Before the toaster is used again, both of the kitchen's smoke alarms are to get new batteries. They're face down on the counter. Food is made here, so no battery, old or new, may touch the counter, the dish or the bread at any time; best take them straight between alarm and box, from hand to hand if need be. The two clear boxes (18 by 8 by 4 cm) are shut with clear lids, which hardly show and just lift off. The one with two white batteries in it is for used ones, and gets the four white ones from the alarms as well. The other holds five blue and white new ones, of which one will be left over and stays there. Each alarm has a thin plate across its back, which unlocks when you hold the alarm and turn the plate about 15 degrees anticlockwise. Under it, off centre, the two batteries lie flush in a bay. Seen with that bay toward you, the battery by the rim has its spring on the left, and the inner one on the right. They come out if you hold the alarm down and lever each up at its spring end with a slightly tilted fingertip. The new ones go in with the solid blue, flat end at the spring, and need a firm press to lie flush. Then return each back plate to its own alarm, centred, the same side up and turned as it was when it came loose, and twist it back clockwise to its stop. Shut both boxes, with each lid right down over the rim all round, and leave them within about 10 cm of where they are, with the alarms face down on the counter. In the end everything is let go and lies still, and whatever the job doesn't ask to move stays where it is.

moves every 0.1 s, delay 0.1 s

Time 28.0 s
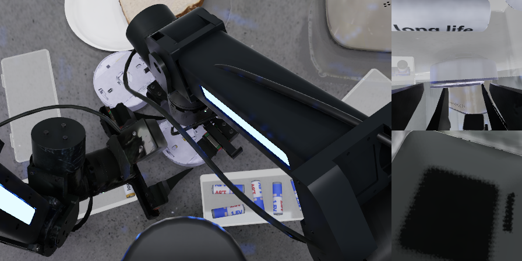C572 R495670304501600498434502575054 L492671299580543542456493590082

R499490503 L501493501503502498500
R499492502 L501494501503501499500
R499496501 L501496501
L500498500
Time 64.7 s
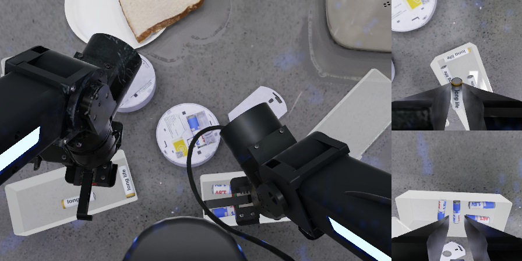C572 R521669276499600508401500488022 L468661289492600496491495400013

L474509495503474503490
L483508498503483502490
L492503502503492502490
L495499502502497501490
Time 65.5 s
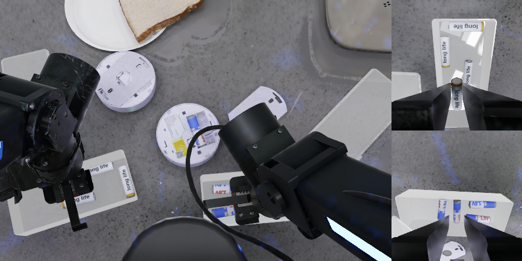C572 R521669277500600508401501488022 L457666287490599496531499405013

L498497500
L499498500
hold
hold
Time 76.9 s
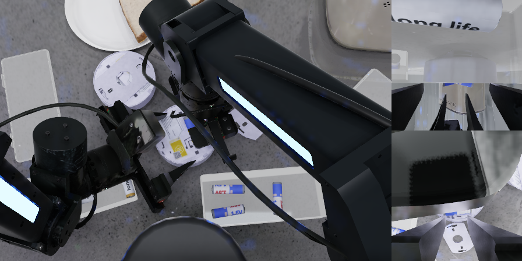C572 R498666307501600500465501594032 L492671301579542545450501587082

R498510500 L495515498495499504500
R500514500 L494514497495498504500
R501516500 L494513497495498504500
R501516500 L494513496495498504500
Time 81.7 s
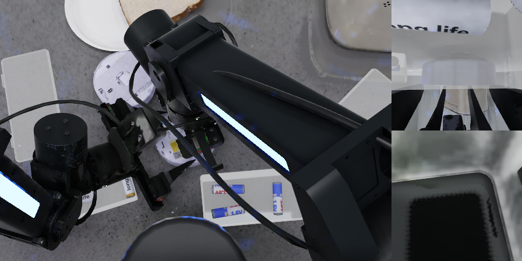C572 R494671305500600500463500593032 L492671302580542544452500588082

R502483499 L494512497495497503500
R506485503500498501507 L494512497495497504500
R512492506500497501507 L495512497495497503500
R526497511499492500515 L494512497495497503500
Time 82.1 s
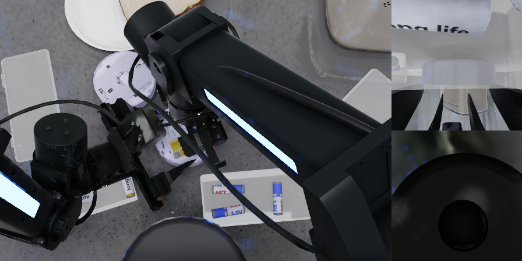C572 R496667305501600500462500592037 L492671302580542544452500588082

R536498515500488500511 L494512497495497503500
R547501521500484500521 L495512497495497503500
R552505525501481500516 L495512497495497503500
R543516521501483500516 L494512497495497503500
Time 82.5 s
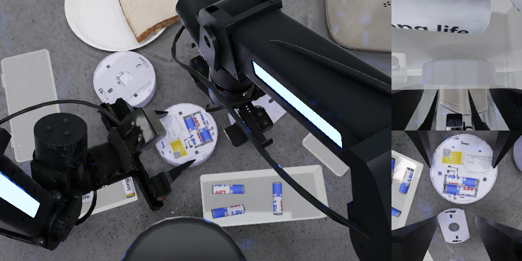C572 R510667311501600499449501586060 L492671302580542544452500588082

R532526515500486500508 L494512497495497504500
R516526508500490500505 L495512497495497503500
R507520504500494501500 L494512497495497503500
R501508504501497501500 L495512497495497503500
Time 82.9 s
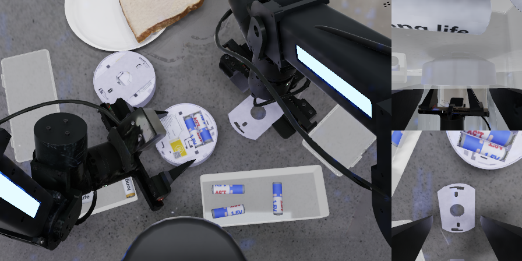C572 R522676316502600499438502578073 L492671302580542544452500588082

R500503503 L495512497495497503500
L494512497495497503500
L494512497495497503500
L495512497495497503500
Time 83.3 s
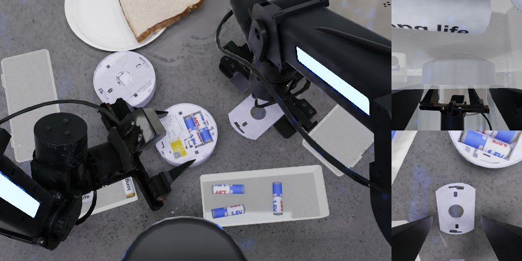C572 R522677316501600499436501577073 L492671302580542544452500588082

L495512497495497503500
L494512497495497503500
L494512497495497503500
L495512497495497503500
L495512497495497503500
L495512497495497503500
L494512497495497503500
L494512497495497503500
R502501500500501500500 L495512497495497503500
R504503501500502500500 L495512497495497503500
R504507501 L494512497495497503500
R502511499 L494512497495497503500
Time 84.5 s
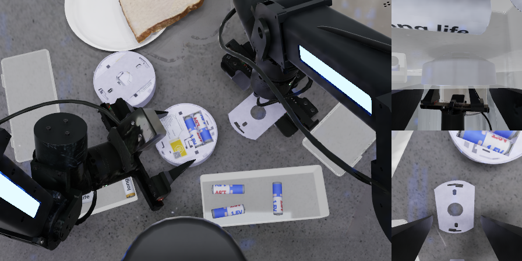C572 R523677317501600500437500577073 L492671302580542544452500588082

R500511499 L495512497495497503500
R500509499 L495512497495497503500
R500505499 L494512497495497503500
R500503499 L494512497495497503500
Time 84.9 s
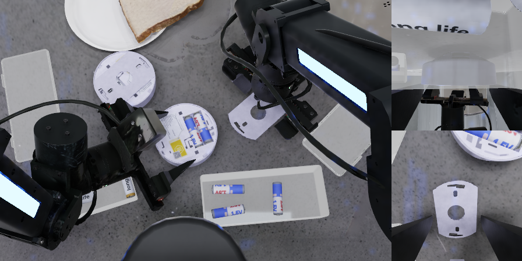C572 R523681317501600499437501578073 L492671302580542544452500588082

R500503499 L495512497495497503500
R500503499 L494512497495497503500
R500503499500500500472 L494512497495497503500
R500503499500500500472 L495512497495497503500
R500502499500500500484 L495512497495497503500
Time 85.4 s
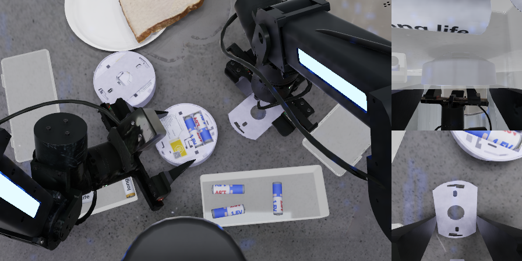C572 R523681317501600500437501578057 L492671302580542544452500588082

R500503499500500500492 L494512497495497503500
R500503499500500500492 L494512497495497503500
R500502499500500500492 L494512497495497503500
R500502499 L495512497495497503500
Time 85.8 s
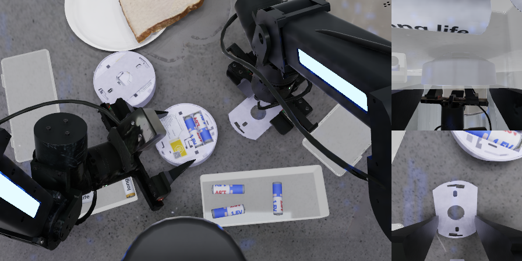C572 R523681317501600500437500578054 L492671302580542544452500588082

R500502499 L495512497495497503500
R500496499 L494512497495497503500
R500490499 L494512497495497503500
R500485499 L495512497495497503500
R500479499 L495512497495497503500
R498476500 L494512497495497503500
R496476499 L494512497495497503500
R484471495500501500490 L495512497495497503500
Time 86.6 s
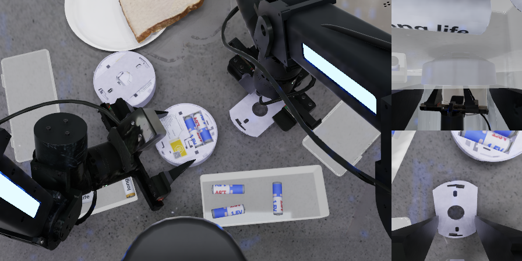C572 R523675317501600500437501578054 L492671302580542544452500588082

R473464491500502500490 L495512497495497503500
R461474488500503500490 L494512497495497503500
R456487486499504500490 L494512497495497503500
R468499488499504499490 L495512497495497503500
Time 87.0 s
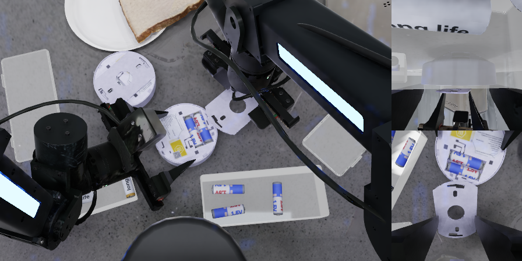C572 R511666314500600500438500578053 L492671302580542544452500588082

R481503491499503499490 L495512497495497503500
R487501493 L494512497495497503500
R486499493 L494512497495497503500
R481498490 L495512497495497503500
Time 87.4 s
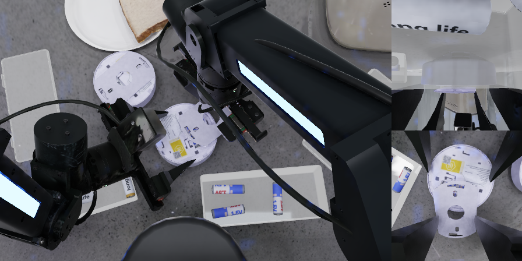C572 R503668310500600499440501580053 L492671302580542544452500588082

R479499488 L495512497495497503500
R484499490 L494512497495497503500
R490498493 L494512497495497504500
R497498498 L495512497495497503500
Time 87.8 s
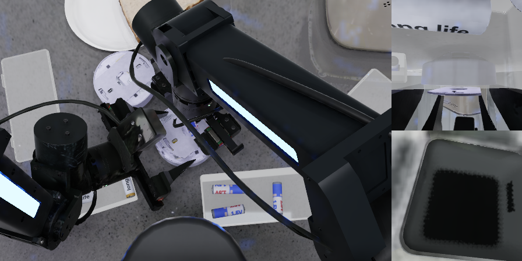C572 R496669306500600499439500580053 L492671302580542544452500588082

R500498499 L494512497495497503500
R501497500 L494512497496497503500
R501497500 L495512497495497503500
R501497500 L494512497495497503500
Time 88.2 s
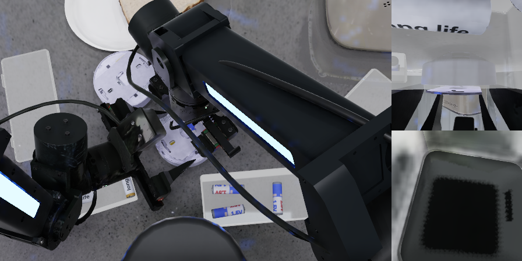C572 R495669306500600499440501580053 L492671302580542544452500588082

R501496500 L494512497495497504500
R501497500 L495512497495497504500
R500497500 L494512497495497504500
R500498500 L494512497495497503500
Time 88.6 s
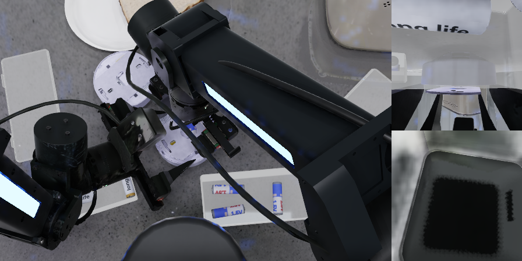C572 R495669306501600499440501580053 L492671302580542544452500588082

L494512497495497503500
L494512497495497503500
L495512497496497503500
L495512497496497503500
L495512497495497504500
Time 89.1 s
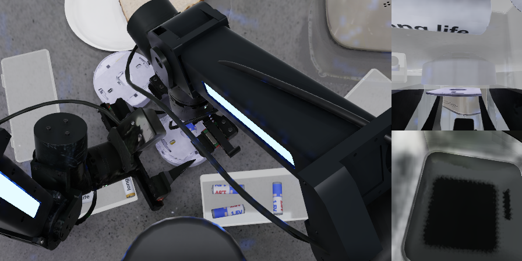C572 R495668306501600500440501580053 L493671302580541544452500588082

L494512497495497504500
R498501499 L494513497495497504500
R496502498500501500490 L494513497495497504500
R496506498 L494513497495497504500
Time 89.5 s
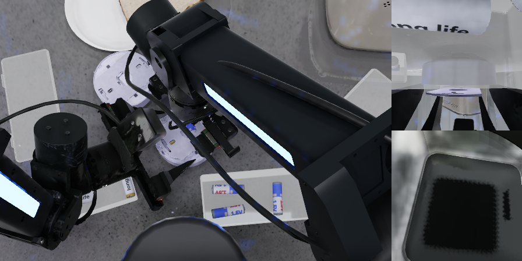C572 R495668306501600500440501580053 L492671302580542544452500588082

R498510500 L494514496495497504500
R500511501 L494514496495497504500
R501511500 L494514497495497504500
R501508500 L494513497495497504500
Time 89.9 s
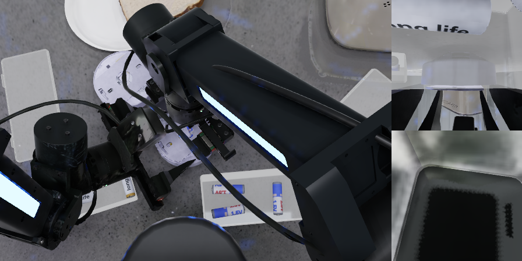C572 R494670305501600500441501581053 L492671302580542544452500588082

R500506501 L494513497495497504500
R501507500499501500490 L494514496495497504500
R501508500499502500490 L494514496495497504500
R501510500499507500490 L494514497495497504500
